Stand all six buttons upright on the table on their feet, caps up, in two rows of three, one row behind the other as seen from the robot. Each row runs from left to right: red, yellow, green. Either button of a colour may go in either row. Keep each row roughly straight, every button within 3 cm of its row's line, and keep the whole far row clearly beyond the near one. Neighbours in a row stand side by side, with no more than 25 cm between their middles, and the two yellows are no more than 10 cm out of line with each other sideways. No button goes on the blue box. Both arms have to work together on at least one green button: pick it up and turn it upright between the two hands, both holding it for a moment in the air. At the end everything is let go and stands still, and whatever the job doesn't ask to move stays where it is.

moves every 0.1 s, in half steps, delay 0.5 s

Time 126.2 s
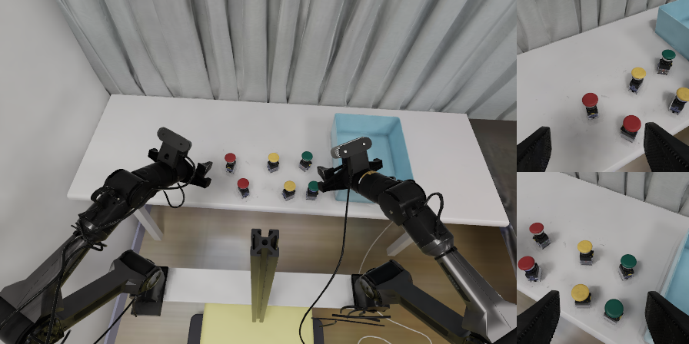C558 R545658357466560572591500542064 L463658361539559570586503449065

hold
hold
hold
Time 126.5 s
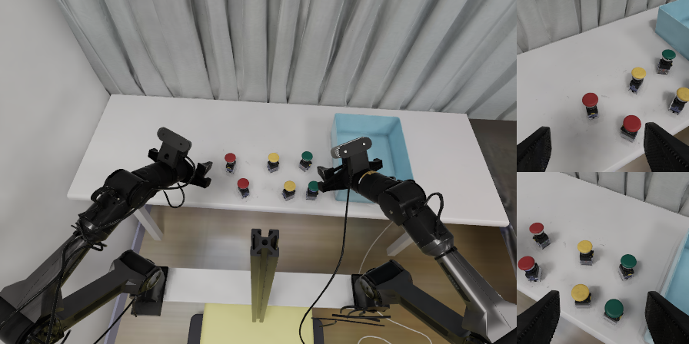C558 R545658357466560572591500542064 L463658361539559570586503449065

done
